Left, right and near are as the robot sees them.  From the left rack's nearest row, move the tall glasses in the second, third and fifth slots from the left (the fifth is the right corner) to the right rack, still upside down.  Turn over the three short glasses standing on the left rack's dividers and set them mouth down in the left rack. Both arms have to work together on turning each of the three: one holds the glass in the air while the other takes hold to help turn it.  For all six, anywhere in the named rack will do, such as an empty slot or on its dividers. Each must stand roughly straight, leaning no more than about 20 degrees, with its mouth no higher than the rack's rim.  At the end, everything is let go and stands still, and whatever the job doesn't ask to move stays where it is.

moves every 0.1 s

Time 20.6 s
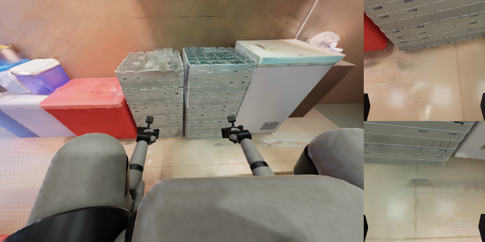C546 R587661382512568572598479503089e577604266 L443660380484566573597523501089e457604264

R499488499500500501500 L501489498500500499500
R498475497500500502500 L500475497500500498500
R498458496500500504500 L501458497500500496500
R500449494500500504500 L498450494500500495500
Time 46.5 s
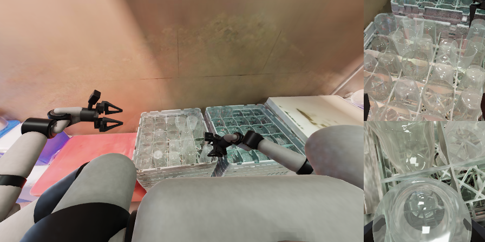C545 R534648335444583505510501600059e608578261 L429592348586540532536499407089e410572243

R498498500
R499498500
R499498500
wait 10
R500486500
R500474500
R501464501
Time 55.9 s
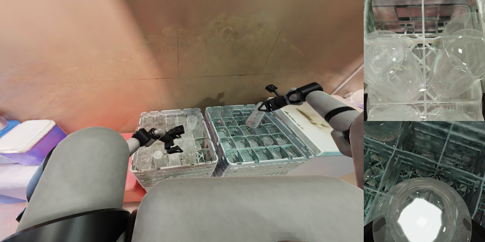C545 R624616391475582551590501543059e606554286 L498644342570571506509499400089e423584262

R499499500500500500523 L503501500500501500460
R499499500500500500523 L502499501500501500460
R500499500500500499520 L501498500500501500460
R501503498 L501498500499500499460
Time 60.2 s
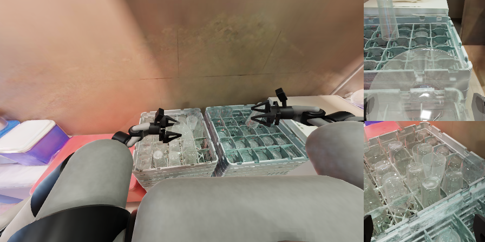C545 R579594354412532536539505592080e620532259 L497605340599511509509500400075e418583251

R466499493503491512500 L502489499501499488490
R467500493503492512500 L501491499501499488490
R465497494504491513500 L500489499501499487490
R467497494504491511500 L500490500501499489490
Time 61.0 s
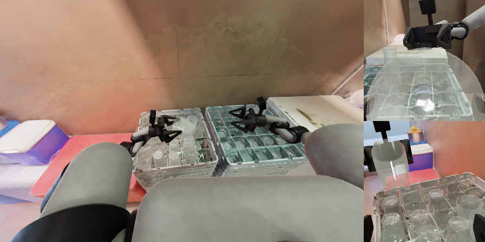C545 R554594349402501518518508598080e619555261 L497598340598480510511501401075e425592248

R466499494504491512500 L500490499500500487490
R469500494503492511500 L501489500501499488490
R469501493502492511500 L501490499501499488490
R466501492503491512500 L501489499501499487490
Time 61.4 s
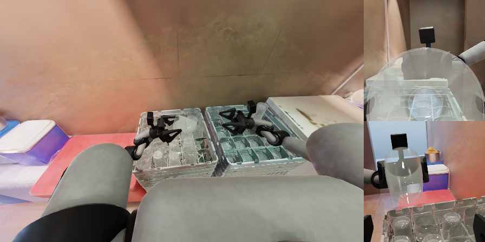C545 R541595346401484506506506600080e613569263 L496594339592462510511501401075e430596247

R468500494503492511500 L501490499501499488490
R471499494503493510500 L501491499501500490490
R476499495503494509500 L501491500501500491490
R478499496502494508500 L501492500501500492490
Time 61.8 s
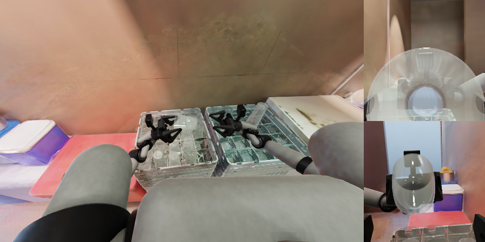C545 R530596344404471498496504600080e605580265 L496592338586450510511500401075e435599247

R482499496502495507500 L501493500501500493490
R487499497502496505500 L501495500500499494490
R489498497502497504500 L501495500500499495490
R490498497502497503500 L501495500500500496490
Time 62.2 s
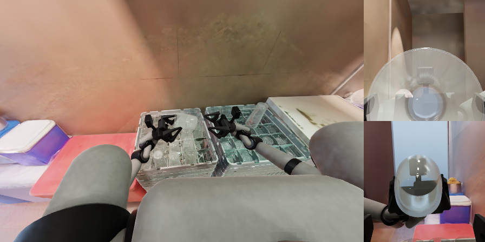C545 R525596343407464494492502600080e601585266 L496590338582444510512500401075e437601247

R491498497502497503500 L501496499500500497490
R492499497502497502500 L501497500500500497490
R492498497502497502500 L500496500501500497490
R493499498502497503500 L501496500501500497490
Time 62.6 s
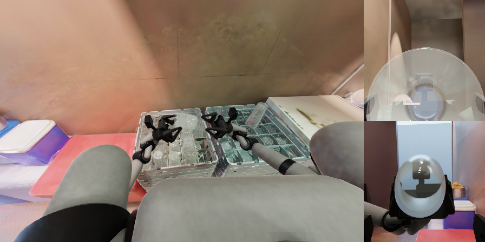C545 R522596342408461491490501599080e598587267 L496589338581442509512500401075e438602247

R495499498502498502500 L501496500
R497498499 L501497500
R499497499 L501498500
R499498499
R499498499
R499498499
R499498499
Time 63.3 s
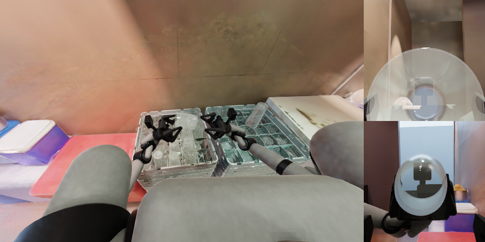C545 R521597342409460490489500599080e597588267 L497589338580440509512500401075e439602247

R500498499
R500498500
R500498500
R500498500
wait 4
R491495499
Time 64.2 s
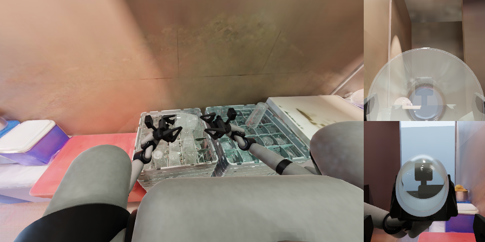C545 R521596341409461489488500599080e597588267 L497589338580440509512500401075e439602247

R483492498
R479490498
R482492499499500500500
R486494500
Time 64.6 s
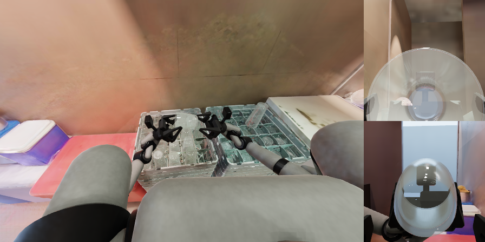C545 R515594340409461488487499599080e596588268 L497589338580440509512500401075e439602247

R489495500
R490495501
R491496501
R491496500
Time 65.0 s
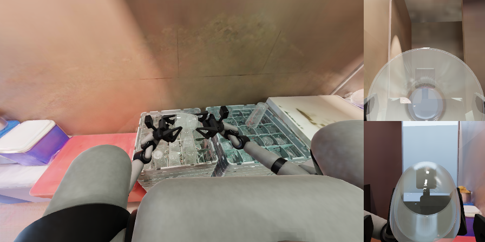C545 R511592339409461488487499599080e595589268 L497589338580440509512500401075e439602247

R492497500
R492497500
R494497501
R496497501499500500460
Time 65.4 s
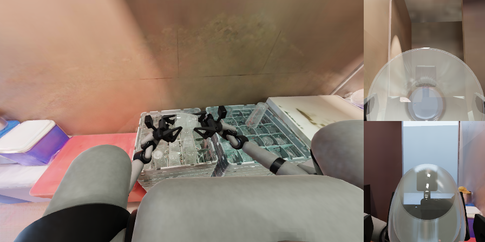C545 R509591339409461487487499599073e595589268 L497589338580440509512500401075e439602247

R498498502499500500460
R498499502499500500460
R498500501499500501460
R498498500499500501460
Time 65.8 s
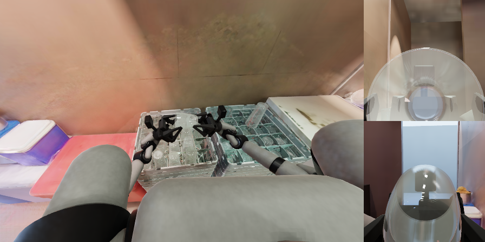C545 R509591339409461488487499599057e595589269 L497589338580440509512501401075e439602247

R498498500499500501460
hold
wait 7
L500499500499500500517
L500499500499500500517
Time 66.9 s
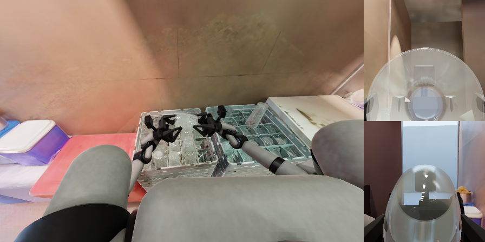C545 R508592339409461488487499599057e595589269 L497589338580440509512501401081e439602247

L500499501500500500515
R501498501
R501498501
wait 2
R512500502 L488500498
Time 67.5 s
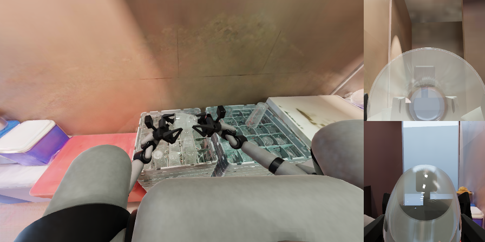C545 R508592339409460488487500599057e595589269 L496589338579440509512500401089e438602247

R523502503 L476501497
R525506505501500492490 L469505502498498505500
R519509506501500485490 L470509506496497509500
R512508507502500481490 L475511512494496514500
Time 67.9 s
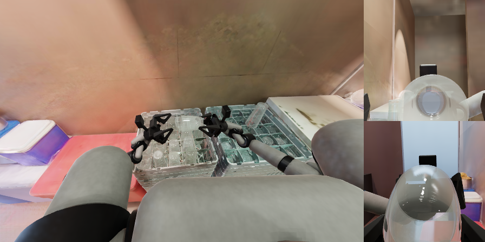C545 R515595340406469488486502599057e599585268 L487590339582444511514500401089e434599245

R509504509504500481490 L479512518493494517500
R508504508504500481490 L481514519493493519500
R507505508503500481490 L482512519494494519500
R507507507503500480490 L482511519494494519500
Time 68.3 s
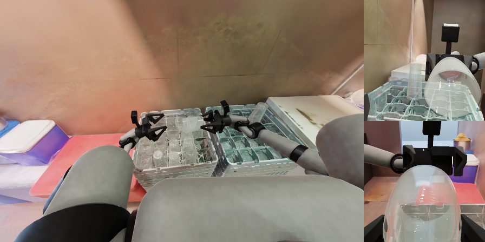C545 R518599344401499487487501599057e605575272 L477597347591469526525492404089e425592246

R507507507503500481490 L481511519494494519500
R507506507503500481490 L481511519494494519500
R507506508502500481490 L481511519494494519500
R507505507503500481490 L481511519494494519500
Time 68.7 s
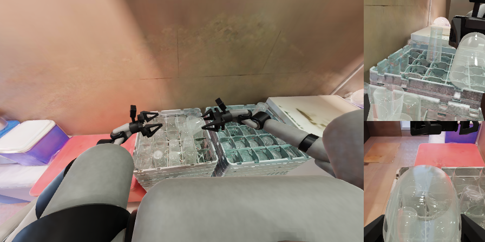C545 R520603346404526487487501599057e608567274 L470602354593495536536490407089e418584248

R507505508503500481490 L480510519494494520500
R507505508503500480490 L480510520495494520500
R507505508503500481490 L479509520495494519500
R507504508503500481490 L478509520494493519500
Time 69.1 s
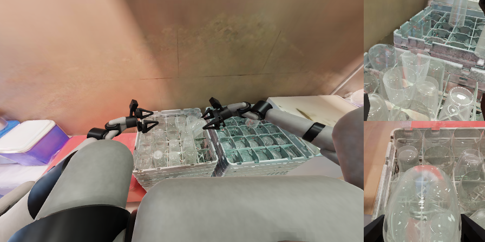C545 R522607349415552488487502599057e609560278 L462607362587522544546492412089e414577252

R507505509503500481490 L479510520494493519500
R506504509503499481490 L479511520495494519500
R505502509503499482490 L479509520495494518500
R504502507503499482490 L480506517496494515500
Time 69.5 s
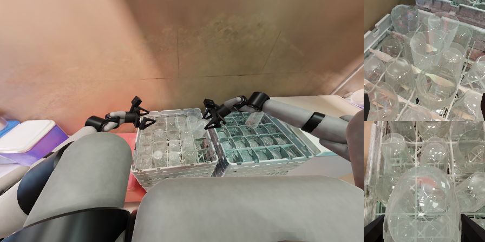C545 R525611352430571491489502599057e608555281 L456612368577543546553496416089e412571257

R504502507503499482490 L484503514497495512500
R504503507502499482490 L489501508498497507500
R504502507502498482490 L494499503500499503500
R505504508502498481490 L496499501
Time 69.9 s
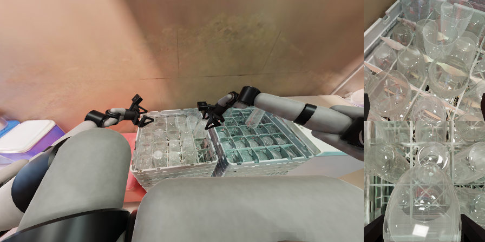C545 R527614354451587493488501599057e604551286 L453613371571552548557498418089e411569260

R506507509503499481490 L496500501
R504517507502500486490 L496500501
R501527504501500490490 L496500501
R503526501500500493490 L497499501
